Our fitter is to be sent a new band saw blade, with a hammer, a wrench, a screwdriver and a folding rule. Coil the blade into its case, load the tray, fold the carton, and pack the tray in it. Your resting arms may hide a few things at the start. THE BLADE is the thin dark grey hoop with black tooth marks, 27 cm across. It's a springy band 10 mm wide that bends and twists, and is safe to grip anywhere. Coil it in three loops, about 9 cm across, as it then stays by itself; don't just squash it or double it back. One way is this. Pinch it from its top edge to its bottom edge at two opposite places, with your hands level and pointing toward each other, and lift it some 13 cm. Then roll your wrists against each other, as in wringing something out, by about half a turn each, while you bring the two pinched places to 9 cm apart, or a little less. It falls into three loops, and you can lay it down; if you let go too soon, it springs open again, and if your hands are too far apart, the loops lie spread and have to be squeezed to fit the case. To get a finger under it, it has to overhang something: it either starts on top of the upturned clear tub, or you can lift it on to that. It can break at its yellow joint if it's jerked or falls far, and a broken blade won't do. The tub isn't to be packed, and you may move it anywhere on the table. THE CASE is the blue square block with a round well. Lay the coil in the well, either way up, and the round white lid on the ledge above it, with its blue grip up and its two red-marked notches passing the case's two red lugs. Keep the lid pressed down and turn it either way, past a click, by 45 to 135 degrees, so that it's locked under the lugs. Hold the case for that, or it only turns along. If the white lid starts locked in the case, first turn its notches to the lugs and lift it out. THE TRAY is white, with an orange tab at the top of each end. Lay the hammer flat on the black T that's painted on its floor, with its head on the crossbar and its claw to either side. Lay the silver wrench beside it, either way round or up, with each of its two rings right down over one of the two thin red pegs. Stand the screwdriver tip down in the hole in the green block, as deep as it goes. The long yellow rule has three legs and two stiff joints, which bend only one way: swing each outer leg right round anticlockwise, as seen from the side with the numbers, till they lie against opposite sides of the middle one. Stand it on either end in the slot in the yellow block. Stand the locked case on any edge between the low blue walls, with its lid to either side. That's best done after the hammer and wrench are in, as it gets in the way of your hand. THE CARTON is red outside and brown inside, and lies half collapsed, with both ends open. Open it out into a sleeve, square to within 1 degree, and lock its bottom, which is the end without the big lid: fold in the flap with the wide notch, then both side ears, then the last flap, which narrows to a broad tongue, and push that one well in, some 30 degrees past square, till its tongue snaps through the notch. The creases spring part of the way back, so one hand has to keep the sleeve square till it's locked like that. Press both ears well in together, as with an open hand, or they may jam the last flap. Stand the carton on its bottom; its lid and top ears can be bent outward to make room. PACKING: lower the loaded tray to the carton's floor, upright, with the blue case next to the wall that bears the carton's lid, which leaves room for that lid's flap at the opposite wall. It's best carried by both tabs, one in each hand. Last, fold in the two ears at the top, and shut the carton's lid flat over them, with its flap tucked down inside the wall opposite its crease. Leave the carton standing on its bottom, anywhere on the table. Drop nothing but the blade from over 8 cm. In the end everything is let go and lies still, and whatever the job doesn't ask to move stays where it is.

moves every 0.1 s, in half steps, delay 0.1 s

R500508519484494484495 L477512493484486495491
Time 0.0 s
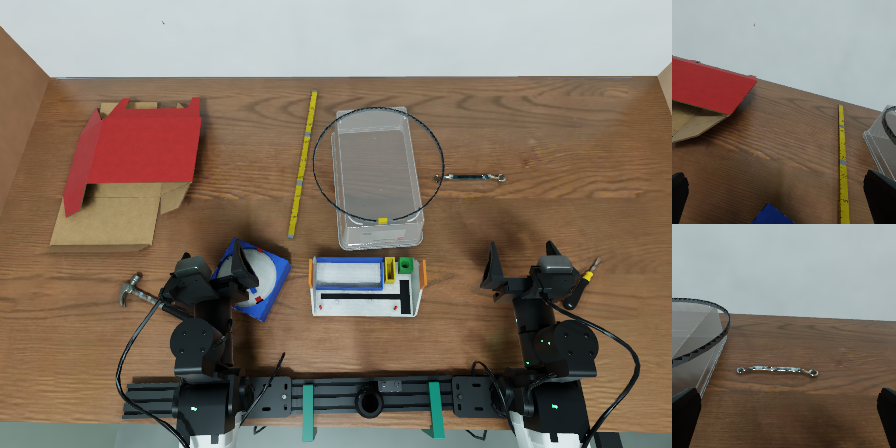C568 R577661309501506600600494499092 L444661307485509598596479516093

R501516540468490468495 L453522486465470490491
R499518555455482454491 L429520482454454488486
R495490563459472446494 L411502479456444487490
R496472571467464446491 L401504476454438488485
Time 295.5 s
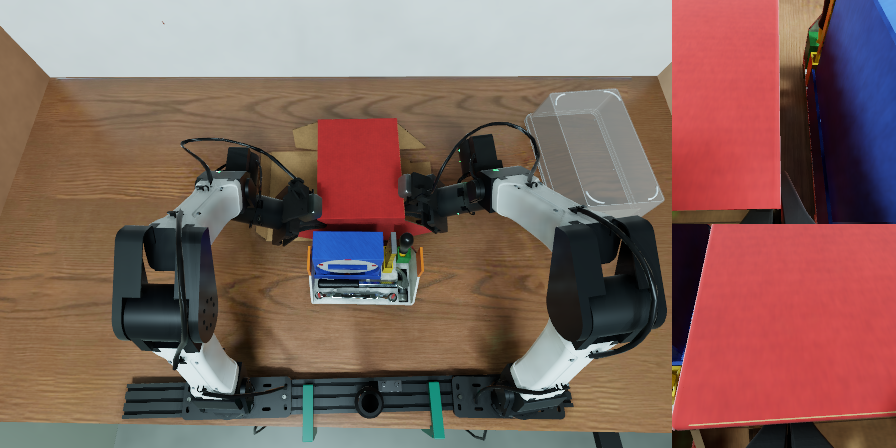C568 R528686332419559505505498600000 L492682325585553498501495400002

R569516511498504507500 L492516501499500509499
R554516511 L492516501499500509499
R552520517503502503500 L492516501499500511499
R554518524505502503500 L492516501499500511499
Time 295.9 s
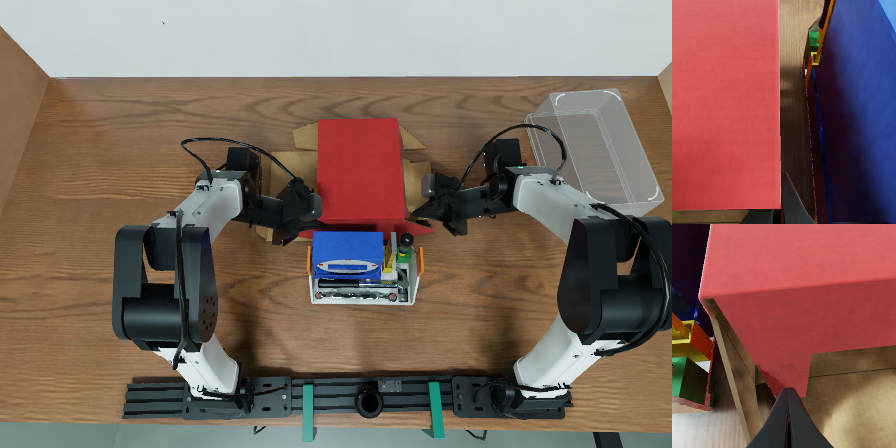C568 R538687332418557506509501600000 L492682325585553498501495400002

R559514531504504501519 L492516501499500511499
R552512537506504500519 L492516501499500511499
R543508541506502500531 L492516501499500511499
R540508539504504501519 L493516498499500511499
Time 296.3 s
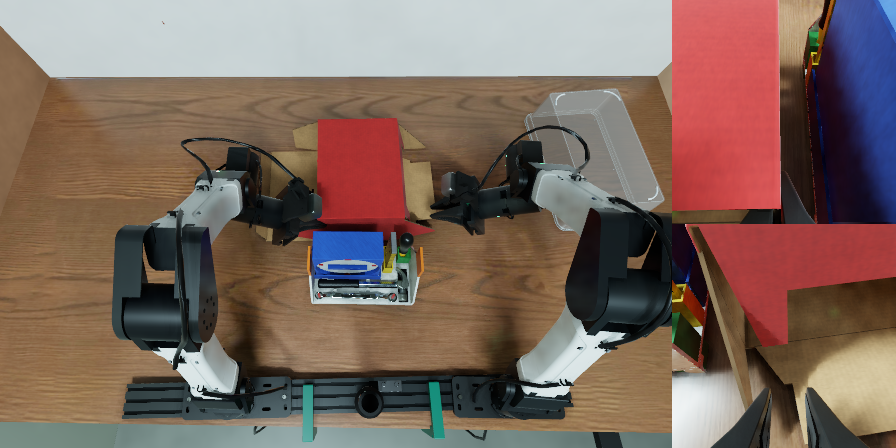C568 R547688334418556510513501599023 L492682325585553498501495400002

R543510541504506501527 L493516498501500510499
R545510540502506499519 L493514498501500508499
R530510532502502499509 L493514498499500509499
R525512532502502499520 L493514498499500509499
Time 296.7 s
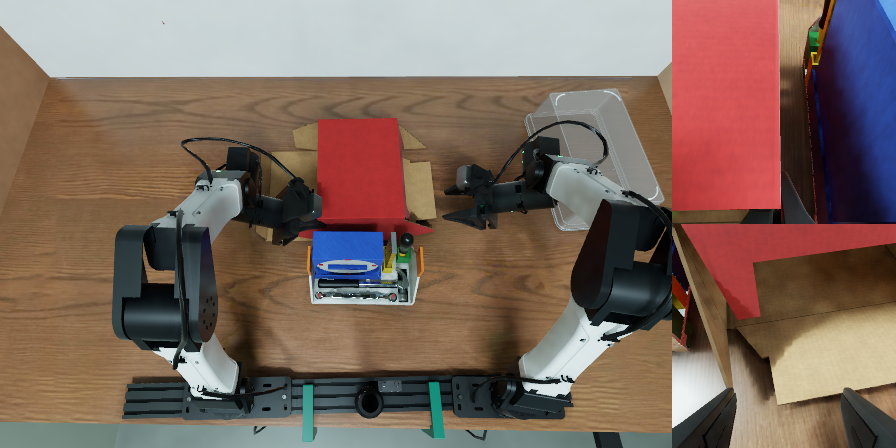C568 R554687338418556513517501599055 L492682325585553498501495400002

R525512530502502499519 L493514498499500509499
R527512531500504500509 L494514500501500508499
R521512527 L494514500501500508499
R516512524500502500518 L493514498499500509499
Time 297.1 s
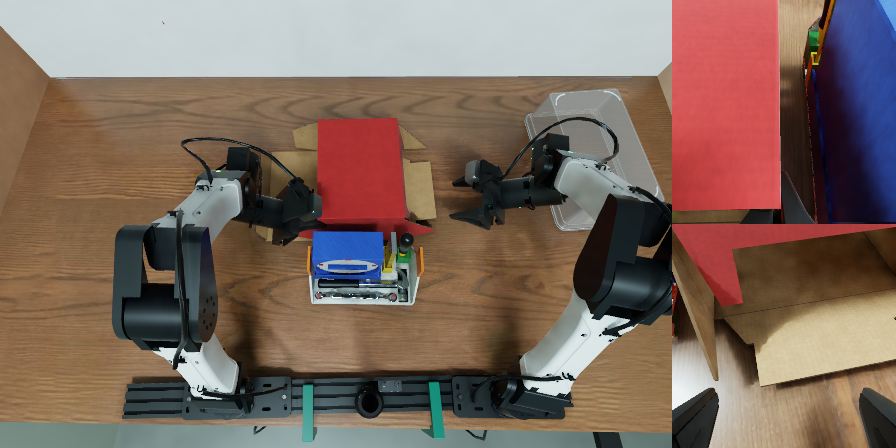C568 R558687341419556515519500598074 L492682325585553498501495400002

R516512522500502500518 L493514498499500509499
R518512523500502500509 L494514500501500508499
R518512523 L494514500501500508499
R518512523500502500500 L493514498499500509499
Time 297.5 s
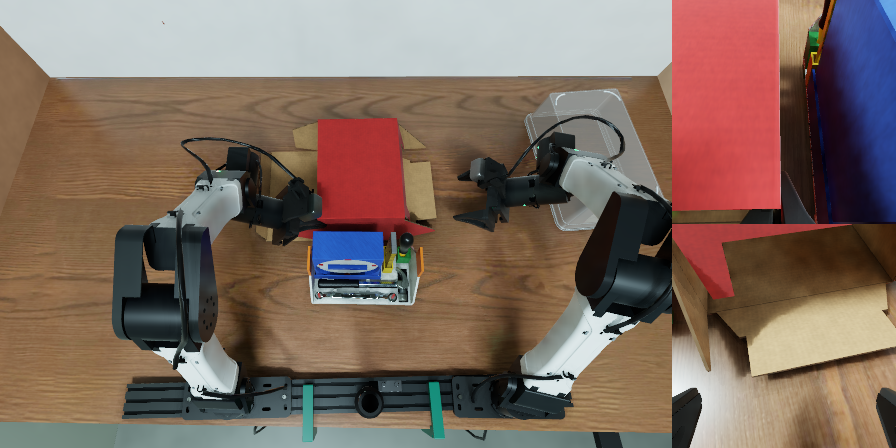C568 R561687342419556517520500598091 L492682325585553498501495400002

R514514523 L493514498499500509499
R511512520 L493514498499500509499
R506514517 L493514498501500508499
R503512516 L494514500501500508499
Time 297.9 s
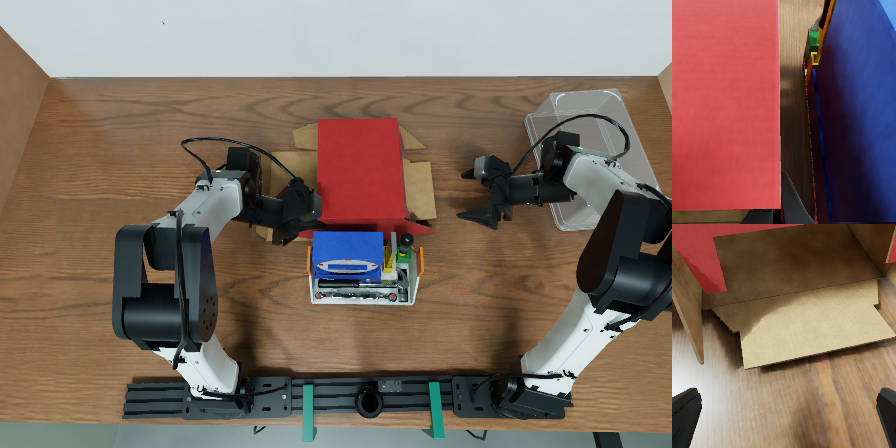C568 R562687343419556518521499598092 L492682325585553498501495400002

R503512516 L493514498499500509499
R503512516 L493514498499500509499
R503514516 L494514500501500508499
R503514516 L494514500501500508499
R503512509 L493514498499500509499
R503508509 L493514498499500509499
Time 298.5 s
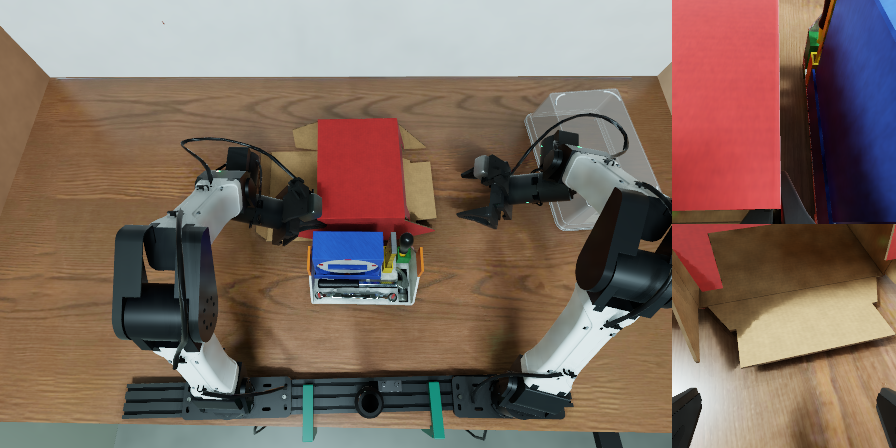C568 R562688344419556517521500598092 L492682325585553498501495400002

R501506510 L493514498501500508499
R501506510 L493514498501500508499
R503506509 L493514498499500509499
R503506509 L493514498499500509499
R501506510 L493514498501500508499
R501508510 L493514498501500508499
R501506510 L493514498499500509499
R503506509 L493514498499500509499
R503508509 L493514498501500508499
R501508510 L494514500501500508499
R501508508 L493514498499500509499
R503508508 L493514498499500509499
R503508508 L493514498501500508499
R503508508 L494514500501500508499
R501508508 L493514498499500509499
R501508508 L493514498499500509499
R503506508 L493514498499500509499
R503504508 L494514500501500508499
R501504508 L494514500501500508499
R503506508 L493514498499500509499
R502506506 L493514498499500509499
R496510527 L494514500501500508499
R492514547499496498500 L494514500501500508499
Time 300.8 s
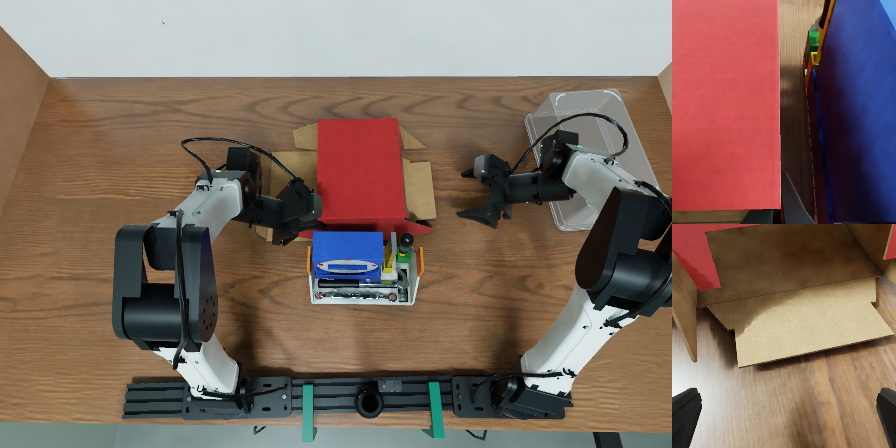C568 R563688345419556517521499598092 L492682325585553498501495400002

R485520570497494499500 L493514498499500509499
R480524578497492499500 L493514498499500509499
R473526572497492499500 L493514498501500508499
R471526573495492497500 L493514498501500508499
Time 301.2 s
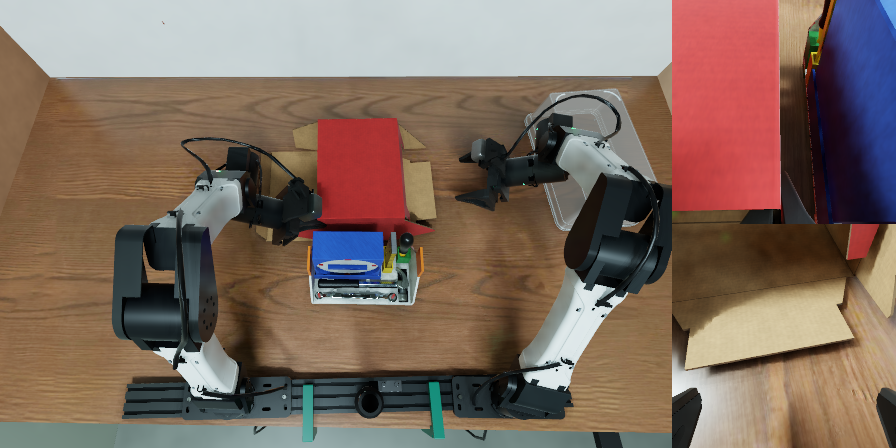C568 R563690356419556516518498598092 L492682325585553498501495400002

R473526576495492497500 L493514498499500509499
R474526574497492497500 L493514498499500509499
R475528563497494497500 L493514498501500508499
R475528559497494497500 L494514500501500508499
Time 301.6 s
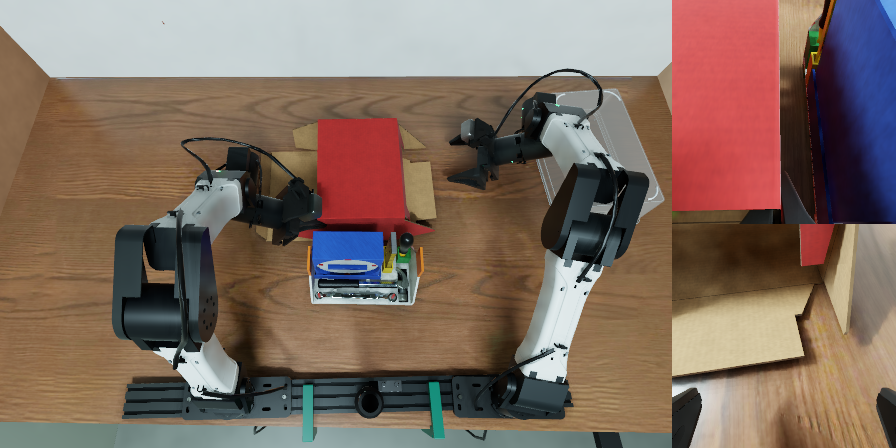C568 R560693368418556512514499599092 L492682325585553498501495400002

R482522540497496497500 L493514498499500509499
R485520520 L493514498499500509499
R463516504 L493514498501500508499
R439512501 L493514498501500508499
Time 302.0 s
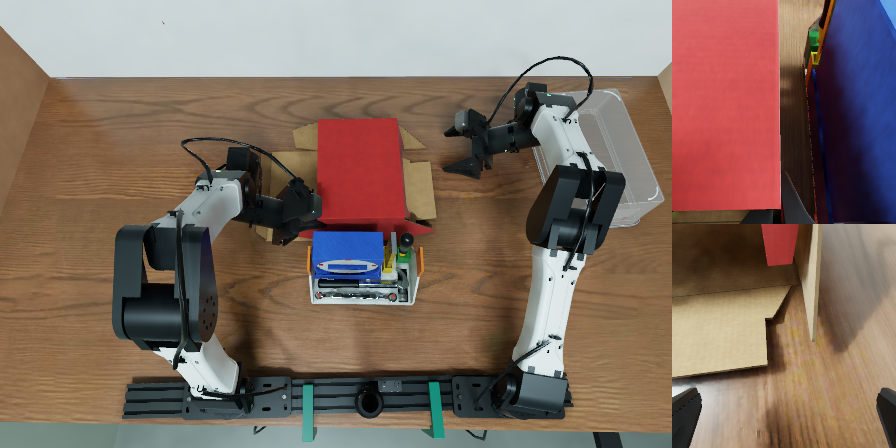C568 R559694375418556511513499599092 L492682325585553498501495400002

R418514489493498498500 L493514498499500509499
R410502475491498499500 L493514498499500509499
R436482460496500501500 L493514498501500508499
R458472444497502505500 L494514500501500508499
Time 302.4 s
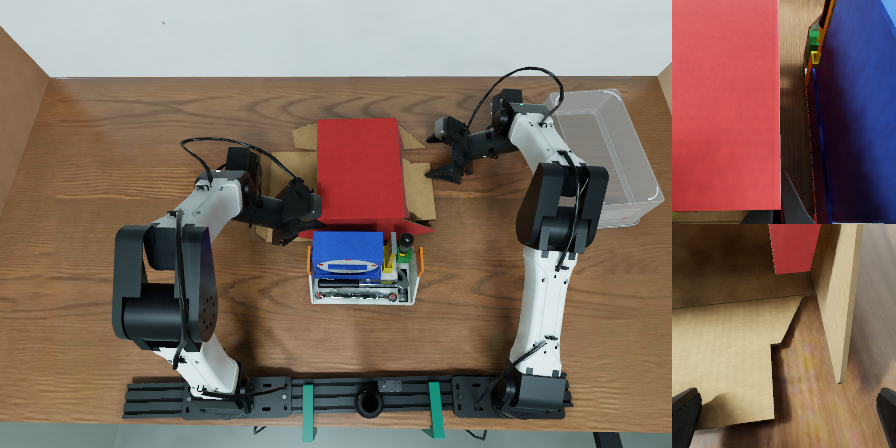C568 R548700373418556509511500599092 L492683325585553498501495400002

R472474435499504509500 L493514498501500508499
R472478434498502513500 L493514498499500509499
R462480435497502516500 L493514498499500509499
R453480440497500518500 L493514498501500508499
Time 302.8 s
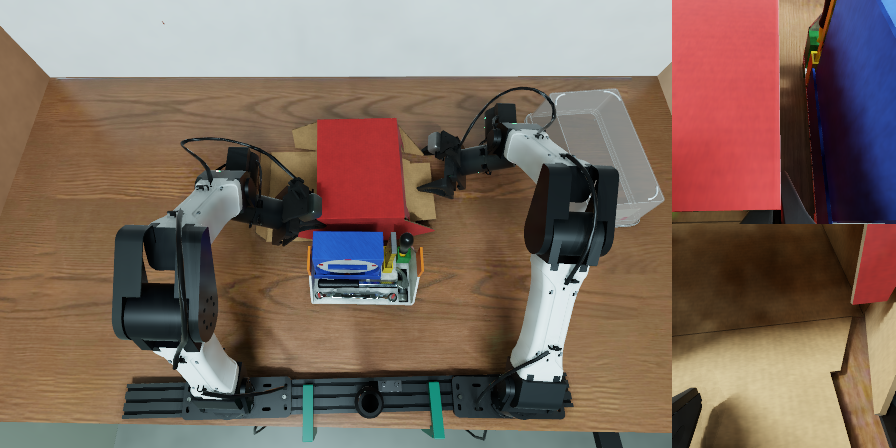C568 R544699364416553511512499599092 L492683325585553498501495400002

R441478448496500518500 L494514500501500508499
R425478451494498519500 L493514498499500509499
R413478453490494520500 L493514498499500509499
R410476456490494520500 L493514498499500509499
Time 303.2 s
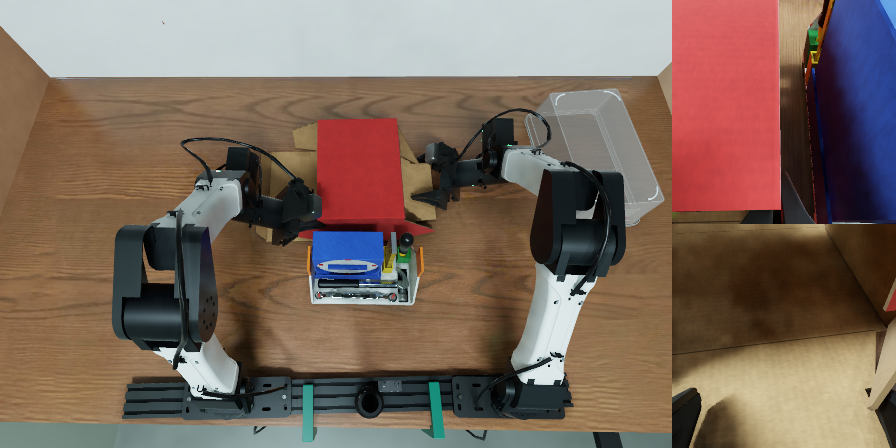C568 R539700359413548515515496599092 L492683325585553498500495400002

R434476465490494516500 L494514500501500508499
R455476471491496511500 L494514500501500508499
R490476482493496504500 L495514497499500509499
R516476486496494499500 L495514497499500509499
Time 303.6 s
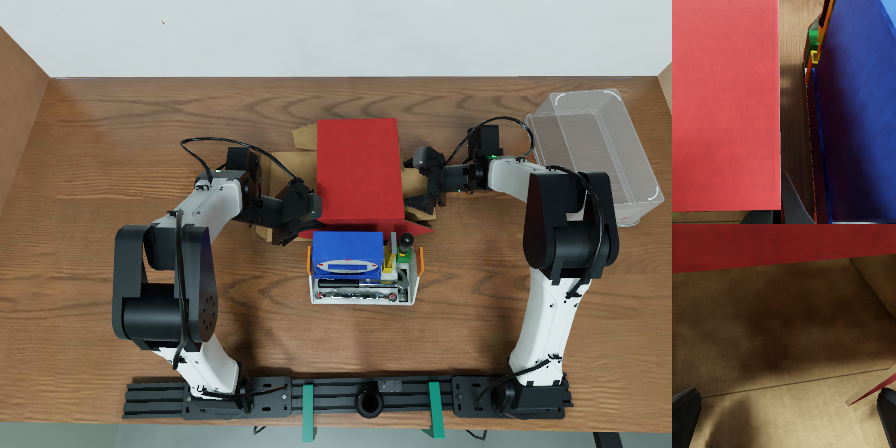C568 R533699356411544514515500599092 L492683325585553498501495400002

R544474498500494494500 L495514497499500509499
R567468524514494491500 L493514498499500509499
R583474527519498487500 L493514498499500509499
R585492514518500485500 L494514500501500508499
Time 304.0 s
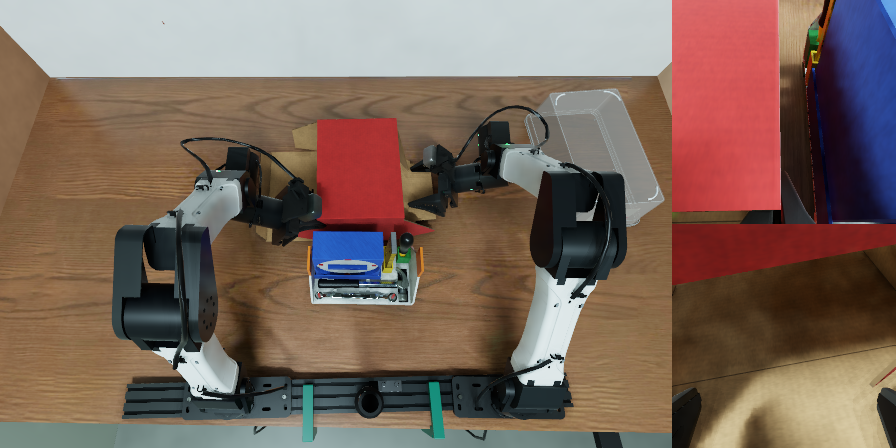C568 R540696354412546509514508599092 L492683325585553498501495400002

R577508485514504485500 L494514500501500508499
R574508469512508485500 L494514500501500508499
R566504453506510485500 L495514497499500509499
R554494440506508487500 L495514497499500509499
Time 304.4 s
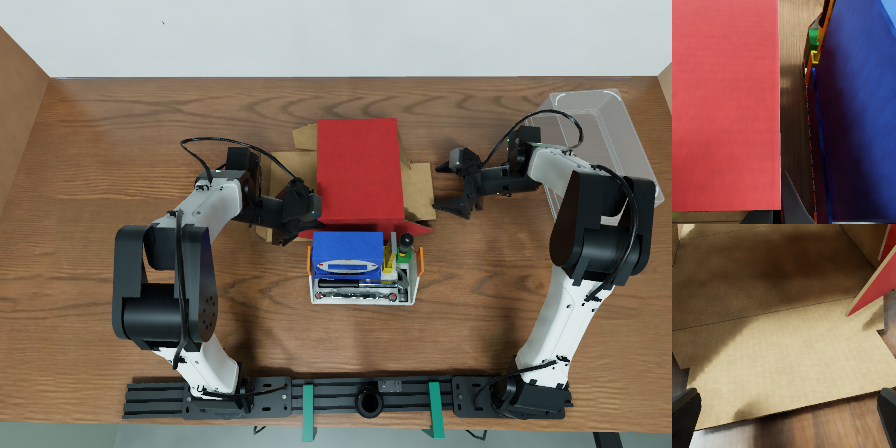C568 R553697351414549514519505598092 L492683325585553498501495400002

R543492433509504489500 L495514497499500509499
R532496430508502491500 L495514497499500509499
R526500432506500492500 L495514497499500509499
R520502432506498494500 L493514498499500509499
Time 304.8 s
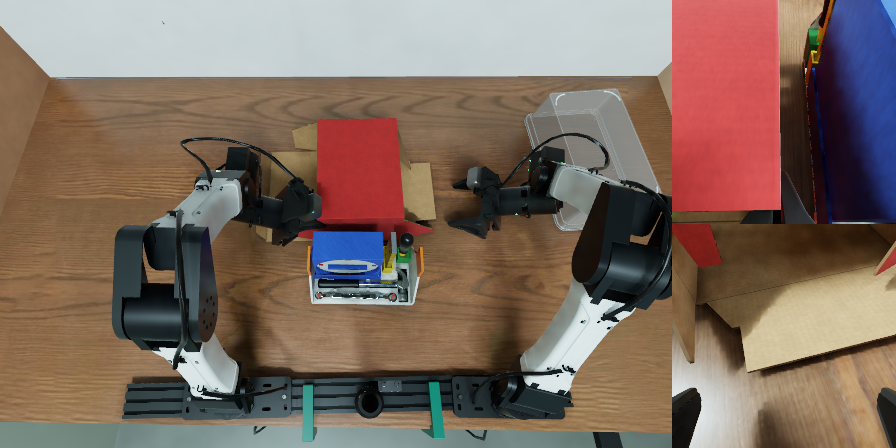C568 R560696340416551518523504597092 L492683325585553498501495400002

R512500454506496494500 L495514497499500509499
R506500475506496494500 L494514500501500508499
R477498489504496494500 L494514500501500508499
R452498489502498493500 L495514497499500509499
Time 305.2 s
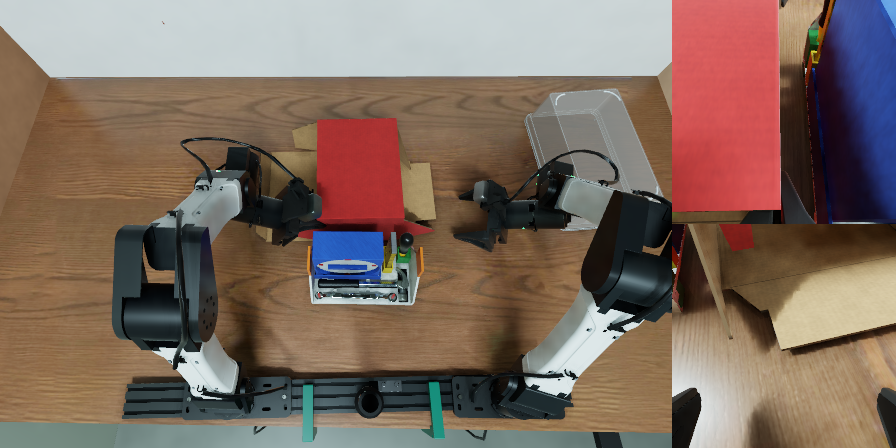C568 R562696335416551519523501597092 L492683325585553498501495400002

R435496488 L495514497499500509499
R422496486492500496500 L495514497499500509499
R447500486489504497500 L495514497499500509499
R474502485487506498500 L495514497499500509499
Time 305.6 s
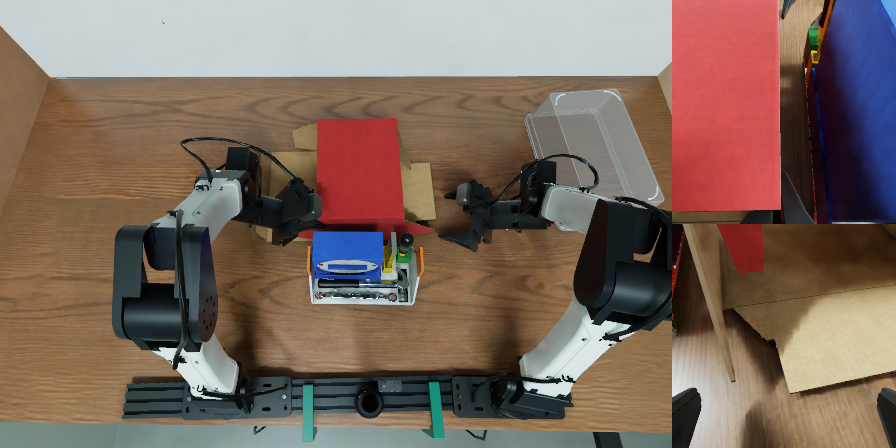C568 R553696335417552520520496598092 L492683325585553498501495400002

R490502508489506499500 L495514497499500509499
R492500532496506501500 L495514497499500509499
R490500552499506503500 L495514497499500509499
R488504565499508503500 L493514498499500509499
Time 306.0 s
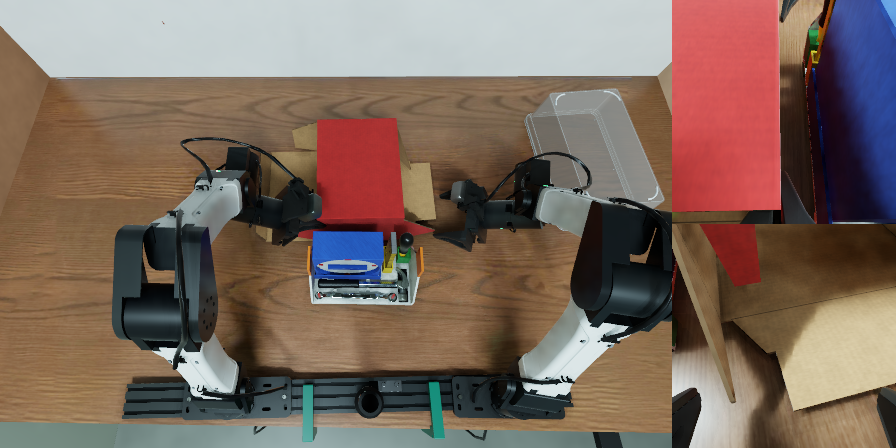C568 R552696336417552521523499597092 L492683325585553498501495400002

R479508558495508504500 L493514498499500509499
R473510553494510502500 L494514500501500508499
R469510546492510503500 L494514500501500508499
R467512540490510501500 L495514497501500508499
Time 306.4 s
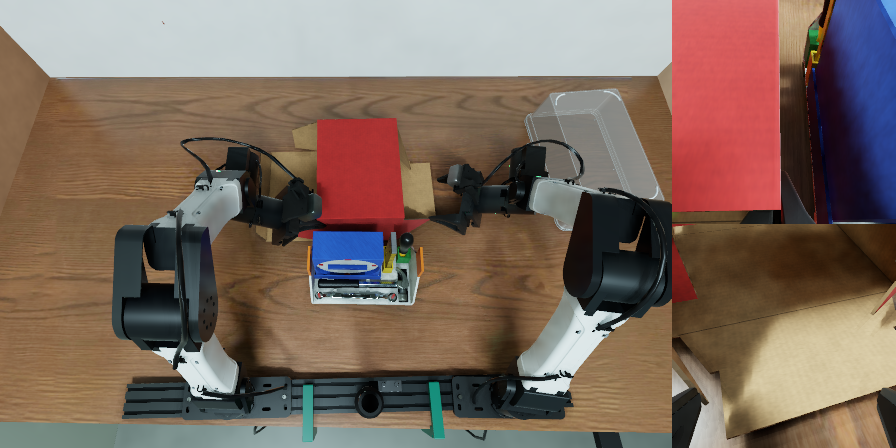C568 R550696346417549526527496596092 L492683325585553498501495400002

R473512528489508499500 L495514497499500509499
R473514521491506499500 L495514497499500509499
R473514520493504498500 L495514497499500509499
R470514518493504498500 L495514497499500509499
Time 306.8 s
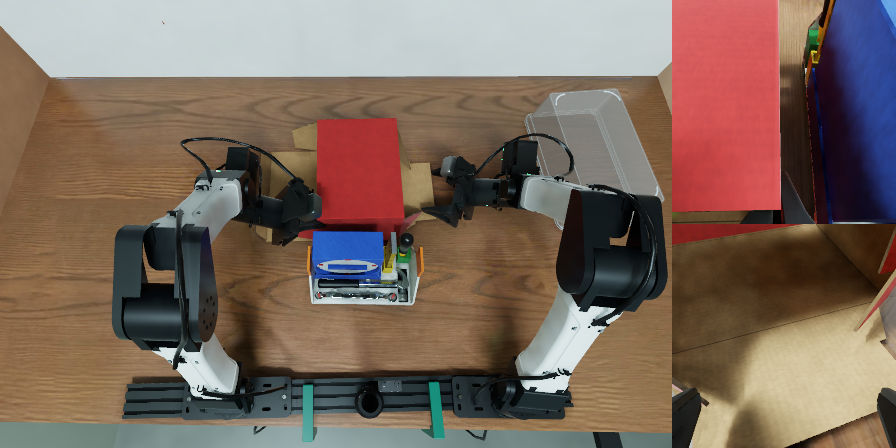C568 R547696350417549528531498595092 L492683325585553498501495400002

R475514513492504496500 L495514497499500509499
R477514512494502496500 L495514497499500509499
R477514512494502496500 L495514497499500509499
R475514515 L495514497499500509499
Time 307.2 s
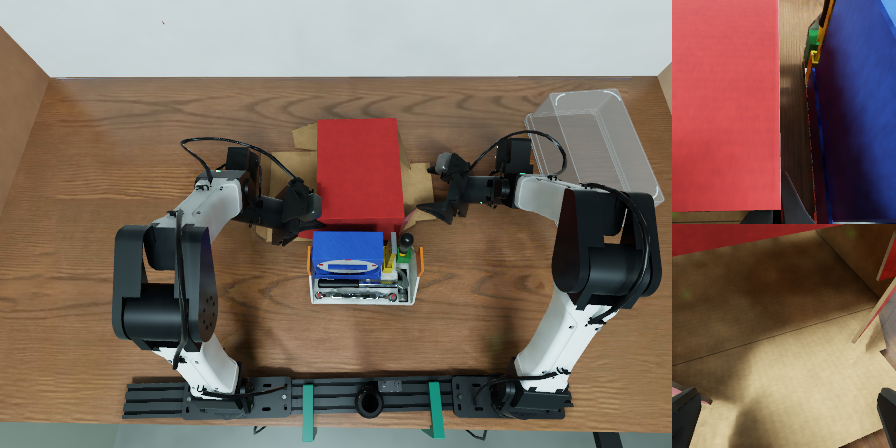C568 R545696352417549528532500595092 L492683325585553498501495400002

R473514515 L495514497499500509499
R477514514 L493514498501500508499
R482514510 L495514497501500508499
R486514509 L495514497499500509499
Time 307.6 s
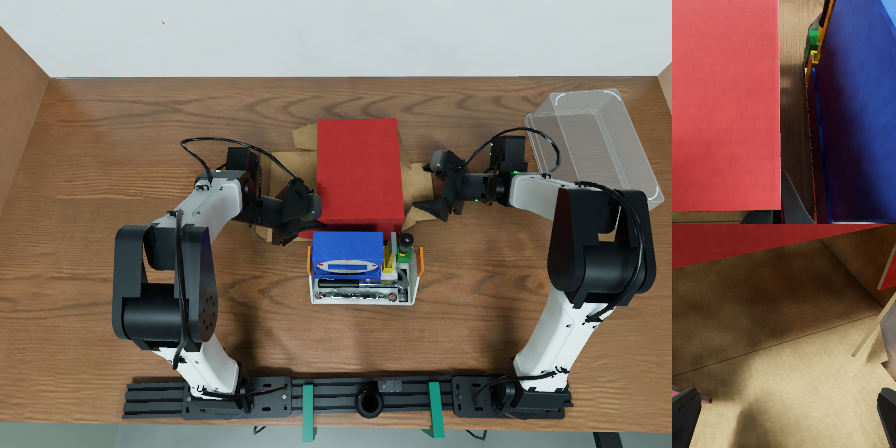C568 R542696353417549528532500595092 L492683325585553498501495400002

R488514508 L495514497499500509499
R488514508 L495514497499500509499
R487514506 L493514498499500509499
R487514506 L495514497499500509499
